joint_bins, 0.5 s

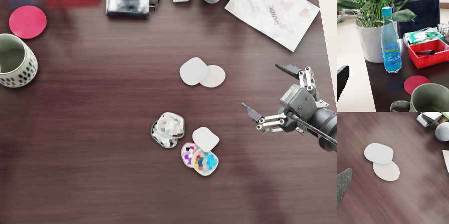R joints -113 34 76 131 32 -26 -39, 385 -261 172, 65 47 -60, 72 -63 29, 100. L joints 97 -63 -72 -133 -39 31 25, 427 343 247, 94 -23 -24, -25 -97 -2, 100. Camera 156 -20 872, 24 -8 -97, -2 -100 8

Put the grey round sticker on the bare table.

118 70 128 130 116 124 117 255 128 128 128 128 128 128 128 255
